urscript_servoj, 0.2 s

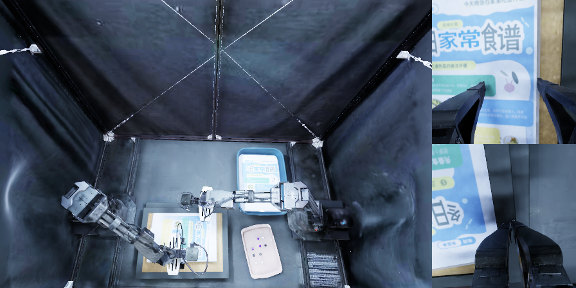R joints -4 28 -8 0 61 0, 31 37 57, 2 14 -99, 100 -7 1, 0. L joints -33 4 29 22 43 -49, -166 118 81, 7 -36 -93, -100 -3 -6, 64. Camera -211 11 1238, 44 -2 -90, 2 -100 3
servoj([-0.0618, 0.4938, -0.1479, -0.0041, 1.0595, 0.0028]) # right
rq_move(255) # right
servoj([-0.5693, 0.0724, 0.5047, 0.3854, 0.7543, -0.8585]) # left
rq_move(0) # left

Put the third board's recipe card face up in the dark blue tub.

servoj([-0.0547, 0.5087, -0.1364, 0.0014, 1.0597, -0.0027]) # right
servoj([-0.5166, 0.0030, 0.4662, 0.3520, 0.8432, -0.7832]) # left
rq_move(1) # left
